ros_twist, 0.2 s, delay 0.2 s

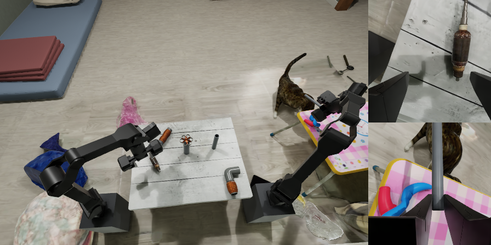R 413 -764 112, 54 -21 -82, 35 -83 45, 10. L 175 189 102, 0 1 -100, 46 -89 -1, 69. Camera -167 13 902, 56 -2 -83, -6 -100 -1

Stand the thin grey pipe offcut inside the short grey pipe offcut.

right_twist: {linear: {x: 0.109, y: 0.420, z: 0.125}, angular: {x: -0.82, y: 0.10, z: 1.47}}
right_gripper: {position: 0.004}
left_twist: {linear: {x: 0.000, y: 0.000, z: 0.000}, angular: {x: 0.00, y: 0.00, z: 0.00}}
left_gripper: {position: 0.070}
